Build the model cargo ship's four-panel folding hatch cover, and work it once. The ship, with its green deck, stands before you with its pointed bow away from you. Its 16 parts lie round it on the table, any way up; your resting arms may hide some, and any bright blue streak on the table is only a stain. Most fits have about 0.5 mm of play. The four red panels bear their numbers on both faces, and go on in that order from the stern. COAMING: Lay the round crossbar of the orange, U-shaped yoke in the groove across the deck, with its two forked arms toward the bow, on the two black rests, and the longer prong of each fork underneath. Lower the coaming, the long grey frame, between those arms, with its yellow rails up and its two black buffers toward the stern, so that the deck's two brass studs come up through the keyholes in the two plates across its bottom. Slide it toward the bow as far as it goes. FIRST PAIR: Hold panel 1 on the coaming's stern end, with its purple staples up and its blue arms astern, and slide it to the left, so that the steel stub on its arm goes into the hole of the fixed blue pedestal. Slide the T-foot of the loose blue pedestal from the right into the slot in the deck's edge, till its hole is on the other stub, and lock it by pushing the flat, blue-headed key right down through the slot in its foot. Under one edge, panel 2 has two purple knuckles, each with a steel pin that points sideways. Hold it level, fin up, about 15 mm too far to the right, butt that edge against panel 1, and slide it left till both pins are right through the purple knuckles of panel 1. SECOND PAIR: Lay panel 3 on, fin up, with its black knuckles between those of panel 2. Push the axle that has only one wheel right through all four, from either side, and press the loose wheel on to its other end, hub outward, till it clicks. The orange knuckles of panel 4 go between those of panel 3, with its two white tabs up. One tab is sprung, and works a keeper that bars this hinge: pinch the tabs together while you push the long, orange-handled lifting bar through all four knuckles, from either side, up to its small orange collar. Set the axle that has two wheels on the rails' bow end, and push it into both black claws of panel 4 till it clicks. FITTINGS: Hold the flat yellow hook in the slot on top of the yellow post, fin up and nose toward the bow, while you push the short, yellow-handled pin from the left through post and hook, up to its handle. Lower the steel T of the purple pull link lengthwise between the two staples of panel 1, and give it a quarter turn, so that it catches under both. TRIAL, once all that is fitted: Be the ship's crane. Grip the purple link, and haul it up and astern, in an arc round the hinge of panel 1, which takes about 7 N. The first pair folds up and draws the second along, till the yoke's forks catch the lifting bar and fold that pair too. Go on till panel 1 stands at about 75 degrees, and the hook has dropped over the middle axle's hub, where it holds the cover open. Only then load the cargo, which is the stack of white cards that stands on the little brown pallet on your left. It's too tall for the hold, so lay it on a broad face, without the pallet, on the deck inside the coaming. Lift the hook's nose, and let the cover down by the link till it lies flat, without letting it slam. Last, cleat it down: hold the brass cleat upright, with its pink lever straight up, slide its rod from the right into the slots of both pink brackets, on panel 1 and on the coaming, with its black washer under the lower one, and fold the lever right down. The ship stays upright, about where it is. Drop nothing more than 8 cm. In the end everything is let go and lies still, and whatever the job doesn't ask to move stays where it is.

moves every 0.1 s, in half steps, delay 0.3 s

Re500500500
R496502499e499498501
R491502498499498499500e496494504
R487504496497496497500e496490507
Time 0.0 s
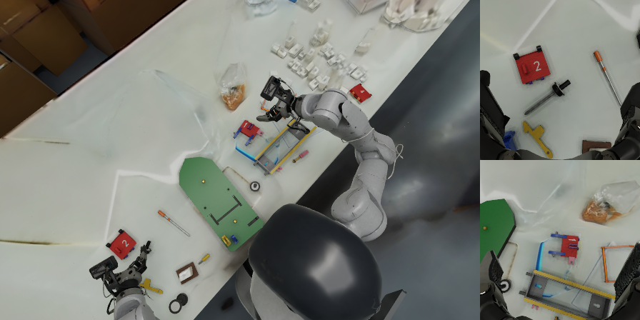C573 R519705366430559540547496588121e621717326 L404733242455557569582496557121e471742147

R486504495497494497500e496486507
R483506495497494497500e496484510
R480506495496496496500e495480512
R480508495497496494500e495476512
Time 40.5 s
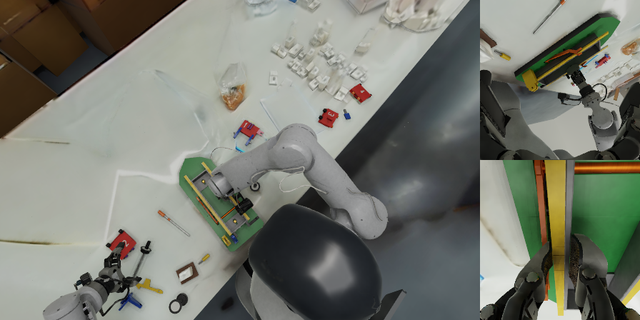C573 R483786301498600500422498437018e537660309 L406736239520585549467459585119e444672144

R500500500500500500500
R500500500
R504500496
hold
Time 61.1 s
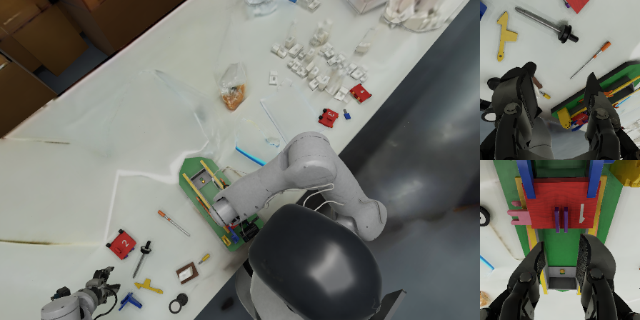C573 R488765276498600501422499437033e541643295 L386741222490597524483475595042e445669144

L406528431462526547500
L414530440462530544500
L421532447464534543500
L433532463466540540500
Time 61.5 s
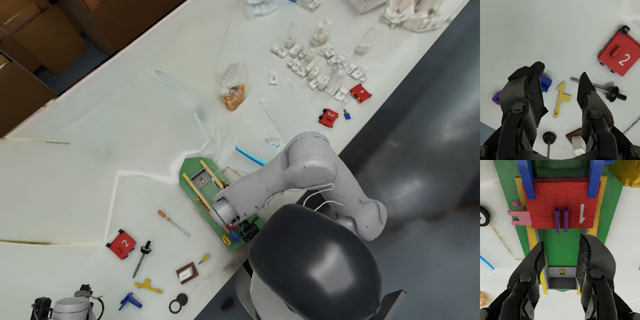C573 R488765276498600502422499437033e541643295 L364745206455589502503499600032e445666146

L441534473466542537500
L453536484467546533500
L460536490467548530500
L473534500469550525500
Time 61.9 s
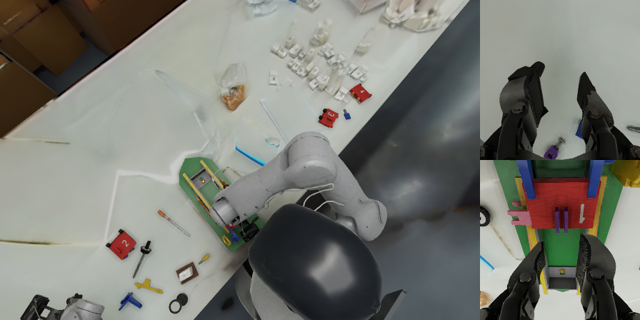C573 R488765276498600502422499437033e541643295 L347750198428570498525528593032e444668147

L485534508470554521500
L501532514471558517500
L511530515471558511500
L527532512472558504500
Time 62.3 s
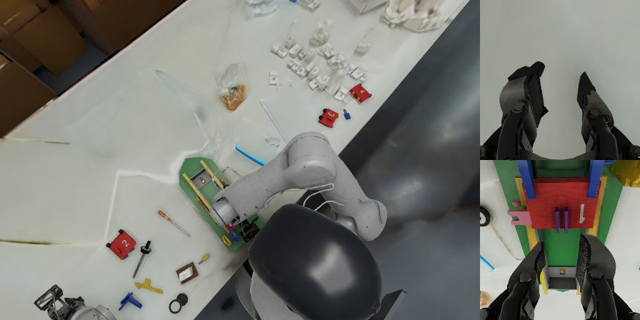C573 R488765276498600502422499437033e541643295 L341756199417554514547554570032e442670149

L537532507472558501500
L554532498471558496500
L563532493471558490500
L574532478471556481500
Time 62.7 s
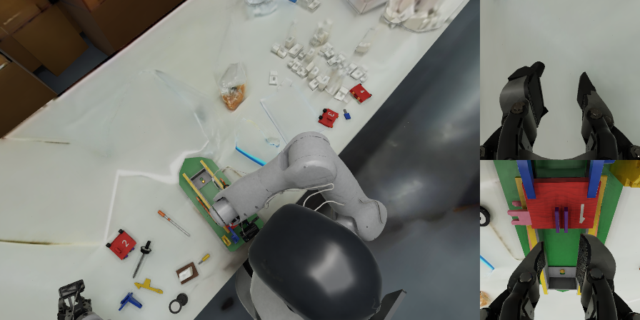C573 R488765276498600502422499437033e541643295 L346764202425554539566569532032e442670150

L581532465471554479500
L585528448469548474500
L592530435469544469500
L579522437473538473500
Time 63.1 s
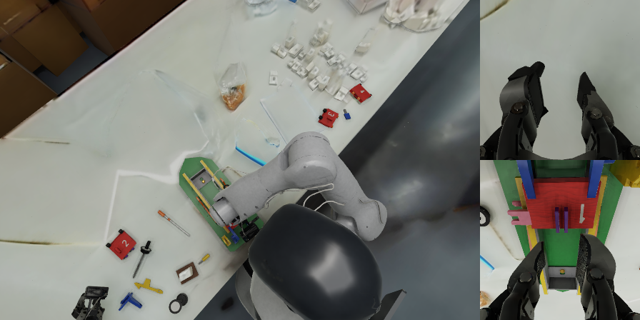C573 R488765276498600502422499437033e541643295 L363771199453570554577563486032e443666151

L565520443476530478500
L548516460482520484500
L531510472488512489500
L514506485494506495500
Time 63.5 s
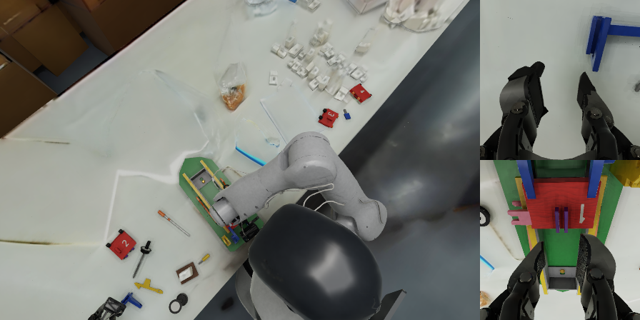C573 R488765276498600502422499437033e541643295 L381777187485586548578541452032e443661155

L504502493
L501500499
hold
hold
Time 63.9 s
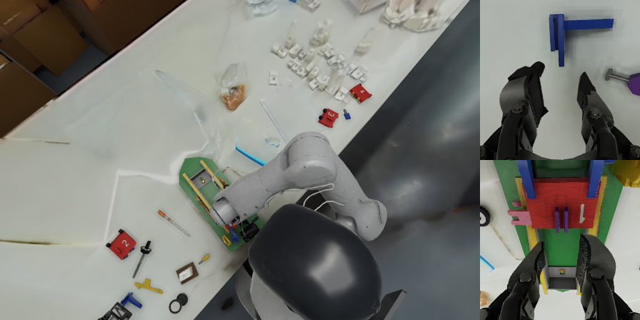C573 R488765276498600502422499437033e541643295 L387778182494590543576532443032e442661158

L499516507499498501500
L498532514497496503500
L501538520
L501538517499498501500
L498534511
L499528510
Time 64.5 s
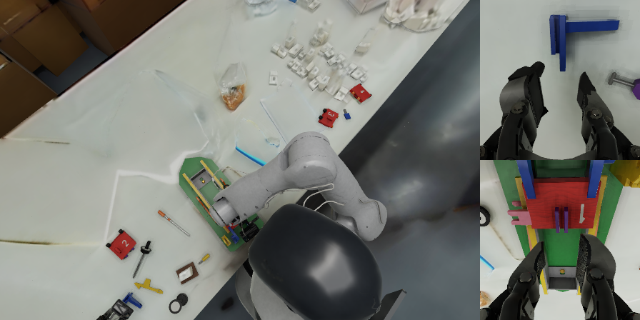C573 R488765276498600502422499437033e541643295 L387782184492591542576532444032e441662159

L497516506
L499506501
hold
hold
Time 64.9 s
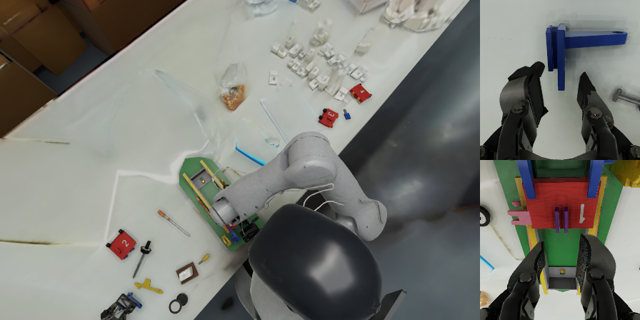C573 R488765276498600502422499437033e541643295 L386788186492591541576532444032e439666160

L500500500500500500468
L500500500500500500468
L500500500500500500481
L500500500500500500494
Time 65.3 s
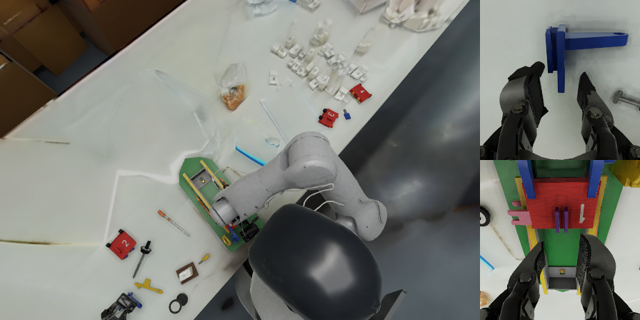C573 R488765276498600502422499437033e541643295 L386788186492591541576532444026e439666161

L500500500500500500494
L500500500500500500494
L500502500
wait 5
R489486503493504507495 L500484500
R479470508485510513495 L500466500
R460442520471518525495 L509446519505496494494
R446422526460524534500 L523438534512492487494
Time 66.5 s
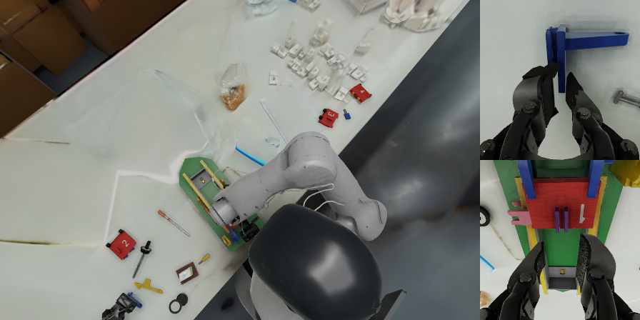C573 R488765276497600501422498438033e543643296 L386788186492591541576532444007e439666161

R436406534454530542500 L544440570529486475494
R436400534452530543500 L564446596538478464494
R438398535450530543500 L574450609541476459494
R435398535450530543500 L576448613541478459494
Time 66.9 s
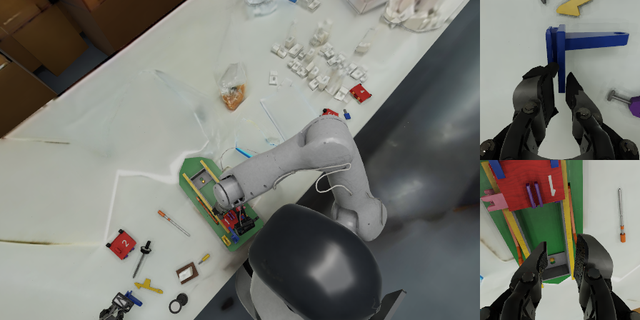C573 R479753279477595480418470451028e554642307 L390778192497588547581529450007e442660159

R437404537451532542500 L576448613542478460494
R438404535451530542500 L576448613543476458494
R437438516462522530500 L577448611543476456494
R435472497474516520500 L578450610542478457494
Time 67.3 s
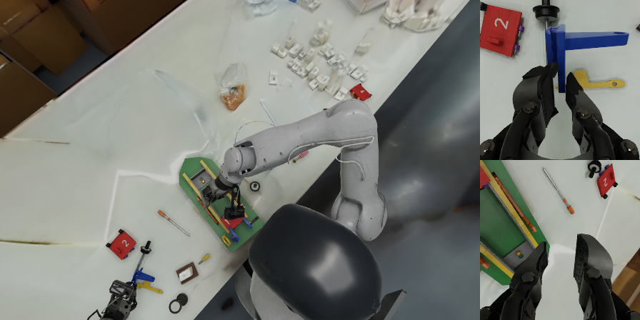C573 R465732285444572459426434485028e570646321 L405766214510571570595514472007e444659155

R450502481488506510500 L580452608541478459494
R466516477 L581452607541478456494
R482512487 L581450607542478454494
R493502493 L581450607541476456494
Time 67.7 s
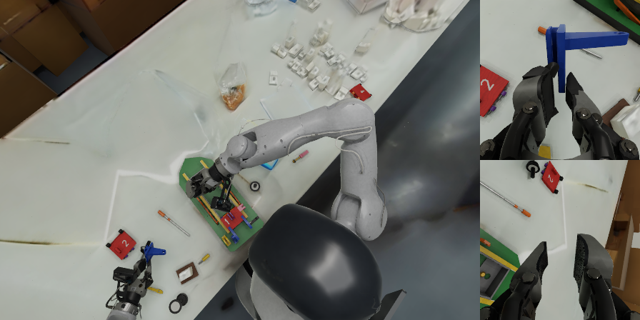C573 R453721287425548454441420512028e572653327 L420754237513542590599490491007e444663151

R497498497 L581452604541478456494
R497498497 L582454603541480456494
L573466586532484465494
L565474571526488469494
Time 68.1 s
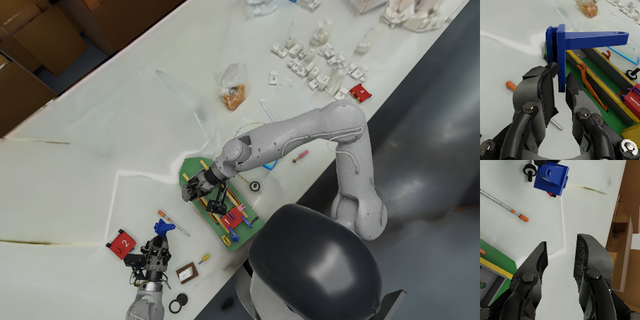C573 R450723285425548453441420512028e568655327 L433742259503510599592461501007e441672152

L543482550517492478494
L533488535514496485494
L515492516507498493494
L507498504
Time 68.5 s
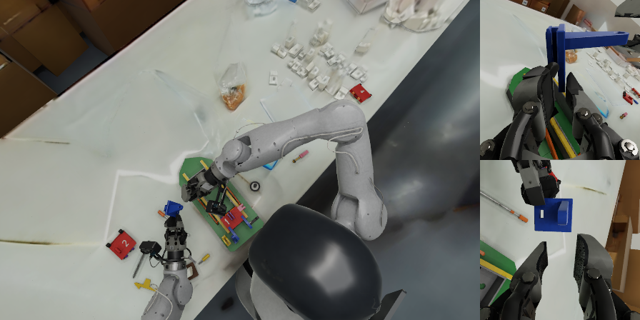C573 R450722285425547453441420512028e568655327 L445734275491489599580440501007e436680164

hold
hold
hold
hold
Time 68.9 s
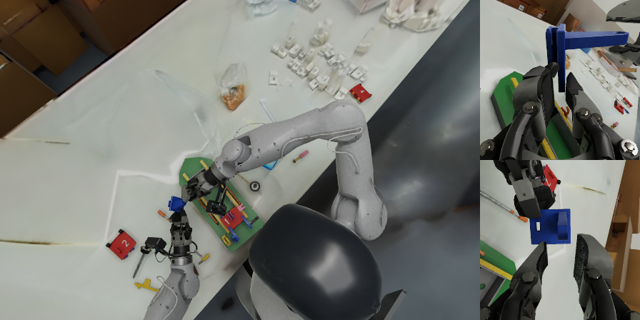C573 R449722285425547453441420513028e568655327 L447733278489485598577437499007e435683168

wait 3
R487508494503498500500
R471514487504496498500
R468518482504496498500
R471520479504496498500
R477518481
R479516484
R490510491
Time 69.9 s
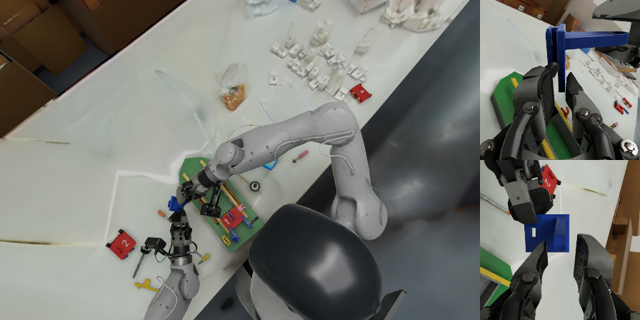C573 R444725283426549453441420510028e562656325 L447733278489485598577437499007e435682168

R497504494
hold
hold
hold
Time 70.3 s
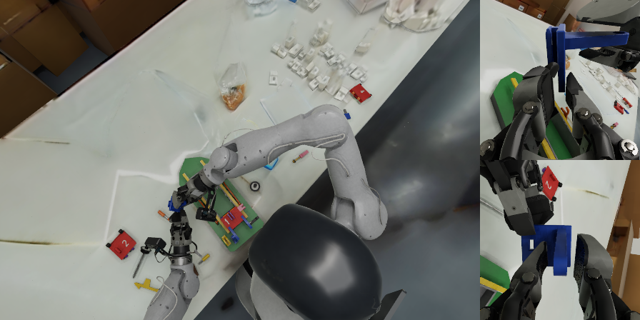C573 R441727280427550453440420508028e558657324 L447733278489485598577437499007e435682168

R500500500500500500472
R500500500500500500472
R500500500500500500484
R500500500500500500490
R500500500500500500490
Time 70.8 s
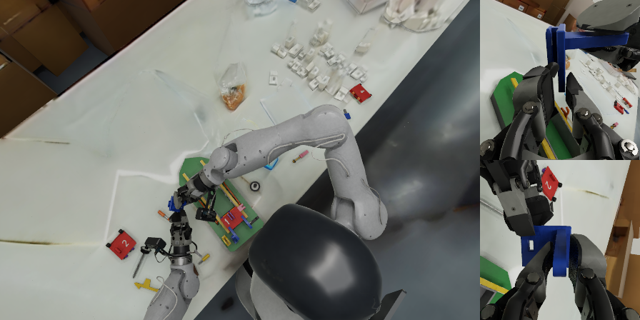C573 R441727280427550453440420508013e558657324 L447733278489485598577437499007e435682168

R500500500500500500490
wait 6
L500500500500500500518
L500500500500500500518
L500500500500500500514
L499498501
L501500484
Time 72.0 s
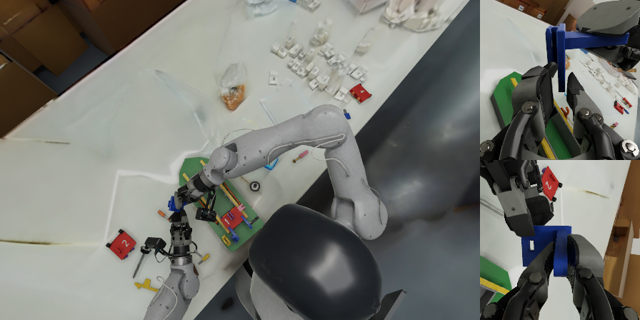C573 R441727280427550453440420509011e558657324 L447733278489485598577437499015e435682168

L501502469
L501508455
L501506449
L498506455
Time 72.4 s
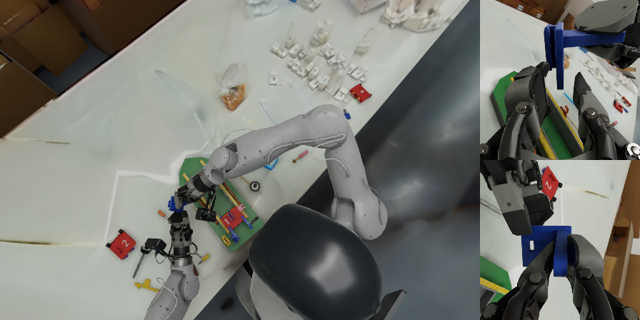C573 R441727280427550453440420509011e558657324 L448733276489485598577437499023e435682166

L497504465
L498500482
L497498494
hold
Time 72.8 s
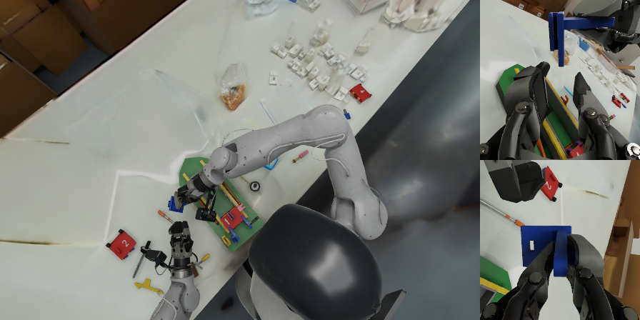C573 R441727280427550453440420509011e558657324 L448735267489486598577437499023e437683159

hold
hold
R521508500503494494490 L494500497494500495540
R544514499504490487490 L490500496488502489540
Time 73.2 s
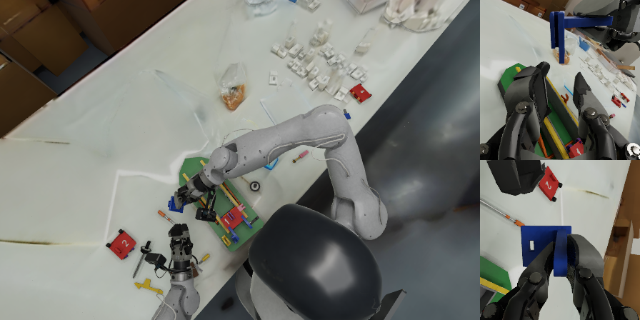C573 R441727280427550453440420509011e558657324 L448735265489485598577437499023e437682156

R584530503510482474490 L480498490481502480540
R612540505514474467490 L472498486475502474540
R623550507514470464490 L467492486472502474540
R628558506515470463490 L468490487470504473540
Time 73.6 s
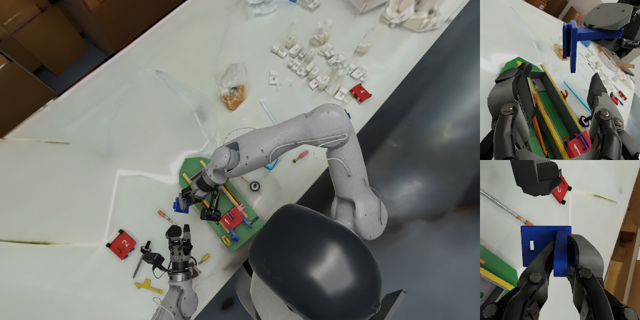C573 R448730279434556450434425503011e560655324 L447736265490493599573432503060e439680153

R626566504515472463490 L467486486472504472524
R628570503515472463490 L464486486472504472511
R626576501515470463490 L460490485468504470500e519472482
R625578500515470463490 L458492483463504469500e510458504
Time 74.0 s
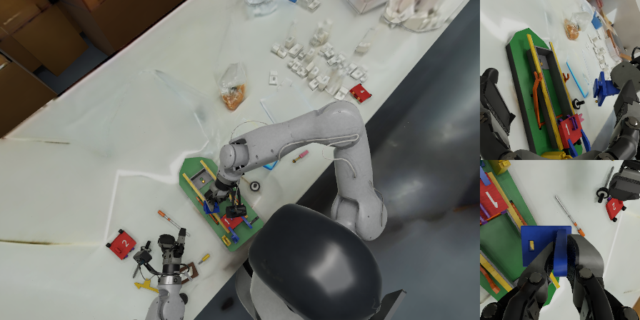C573 R473742279463575445419445480011e564650322 L441737262494518598557420518114e446674141

R622582500514472461490 L461490486468504470500
R625588500514472461490 L464494486468506473500
R616590501514474464490 L468496487472504477500
R610590498513476465490 L474498490477502481500
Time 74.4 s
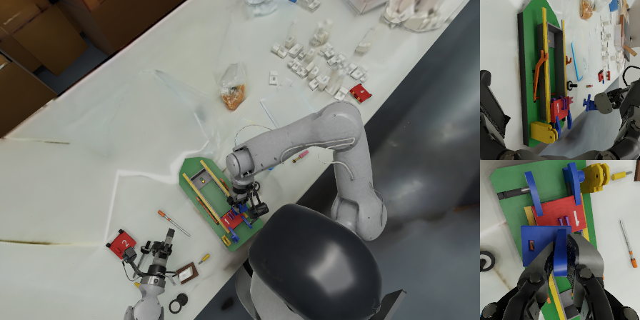C573 R498757279495586450415471457011e562649320 L434737259505542591537415537119e449668138

R578582495507482474490e450548501 L483500492482502487500
R549576494505488483490e455554505 L487500496488502492500
R518558492501494493490 L493500499496502496500
R505544494
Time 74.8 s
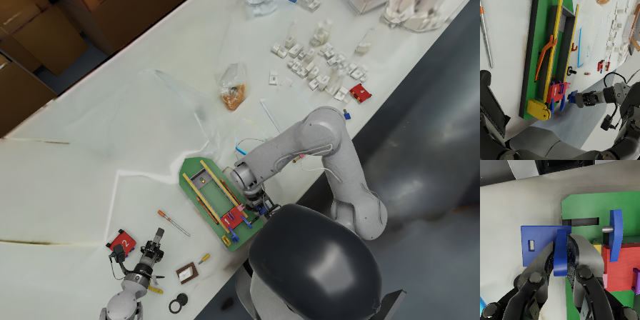C573 R520775279524588460420495441011e552654318 L429737257516557581524418552119e448661144

R500522497
R503508500
hold
hold
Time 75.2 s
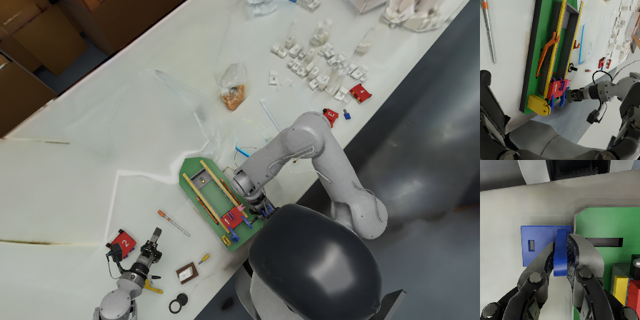C573 R524786277530587462422499438011e546662319 L428737257519559579523419555119e447660146

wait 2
R499504499504500501490
R494506495507500501490
R494500489
R495498490
R495498493
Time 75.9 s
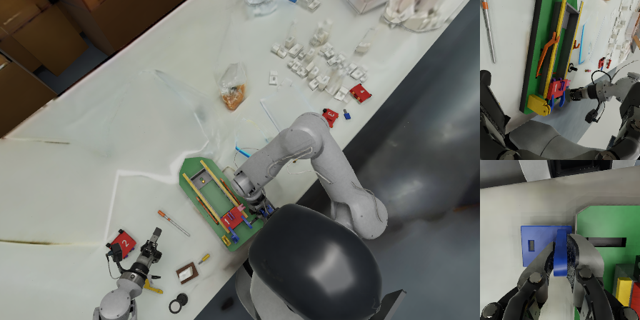C573 R523787278529588464422500438011e545662319 L428737257519559579523419555119e447660146

R494500495
R494502495
R496502496499500501490
R494502495
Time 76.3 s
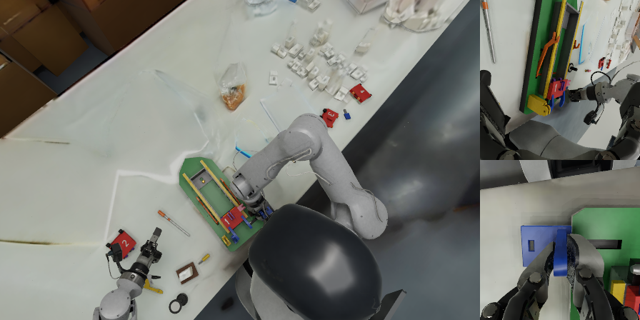C573 R522787276529589465422501437011e544662318 L428737257519559579523419555120e447660147

R493502493
R491502492
R490500491
R487500488
R484500485
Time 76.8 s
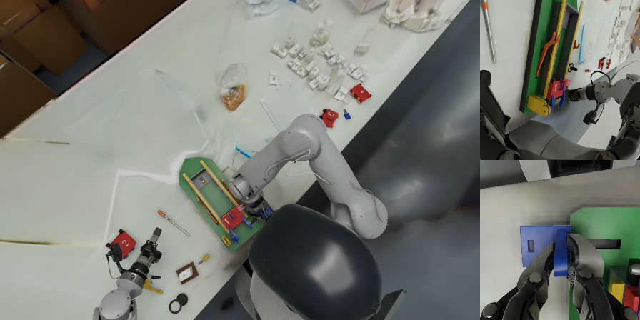C573 R522787276530589465422501437011e544663318 L428737257519559579523419555120e447660147

R481500482
R500500500500500500490
hold
hold
